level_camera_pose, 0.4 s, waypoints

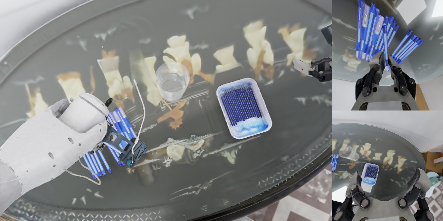R 328 757 366, -39 57 73, 88 -2 48, 126. L -165 993 208, 3 100 2, -54 4 -84, 7. Camera 1029, 0 96 28, 100 0 0
R582689342461557573588498548126 L459748302503600502446504416007

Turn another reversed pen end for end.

L456751301500600500412500452000
